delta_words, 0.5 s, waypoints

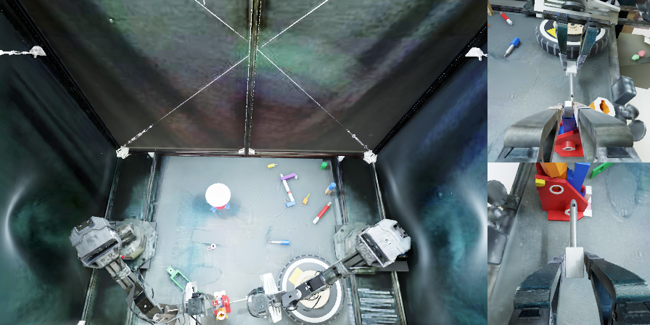R 50 1160 15, -72 69 -6, -20 -13 97, 20. L -69 1121 1, 87 48 14, 17 -2 -98, 9. Camera 1238, 2 90 44, 100 -2 0

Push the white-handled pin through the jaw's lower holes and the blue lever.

R right 6 down 48 away 5 tipaway 1 ccw 1 tipleft 3 close 20 L right 0 tipaway 0 open 11
